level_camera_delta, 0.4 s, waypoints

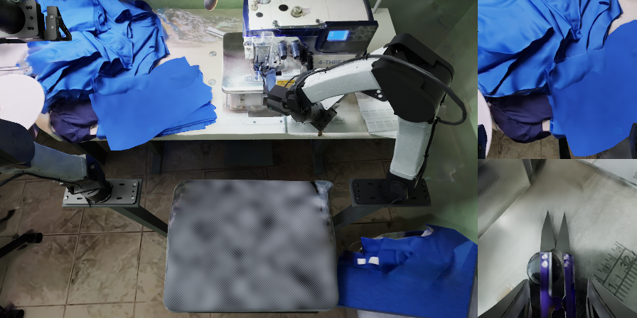R 256 734 469, 56 71 43, 63 -3 -78, 41. L -437 450 491, 1 89 46, 100 -2 2, 98. Camera 748, -1 92 39, 100 1 0

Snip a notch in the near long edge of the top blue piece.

R499489503503499503501 L500500500
